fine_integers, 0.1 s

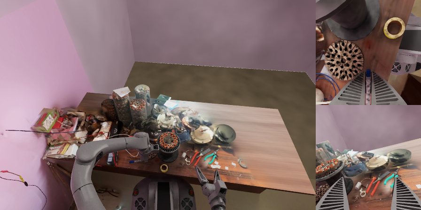R 367 -263 200, 94 0 -35, -10 -96 -26, 119. L 505 119 54, 11 1 -99, -99 -12 -11, 11. Camera -44 8 1221, 68 2 -73, 0 -100 -2
36653,-26327,19997,-24295,3481,-16940,11876,50506,11912,5421,-22932,20282,-1225,1142

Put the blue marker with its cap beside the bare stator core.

36653,-26327,19997,-24295,3481,-16940,11871,48109,10084,5059,-21050,21388,-1058,0
